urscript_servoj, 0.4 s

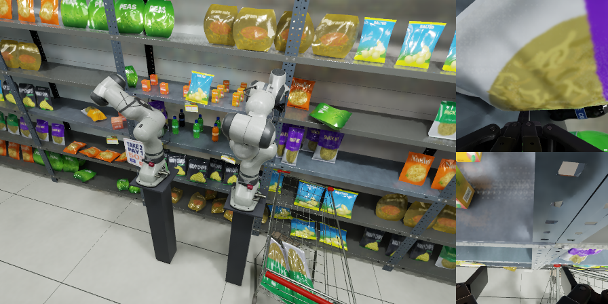R joints -3 -62 -7 -160 -3 127 -9, 356 -361 795, 49 -1 -87, 1 -100 2, 88. L joints -87 -51 129 -142 -154 136 145, 515 497 423, 92 13 -38, 40 -29 87, 0. Camera -1075 -414 1415, 81 18 -56, 26 -96 6
servoj([-0.0532, -1.0851, -0.1243, -2.7924, -0.0448, 2.2156, -0.1646]) # right
rq_move(0) # right
servoj([-1.5228, -0.8900, 2.2565, -2.4859, -2.6904, 2.3727, 2.5346]) # left
rq_move(255) # left

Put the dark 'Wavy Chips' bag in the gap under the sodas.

servoj([-1.5150, -0.8874, 2.2564, -2.4926, -2.6859, 2.3667, 2.5313]) # left
rq_move(254) # left
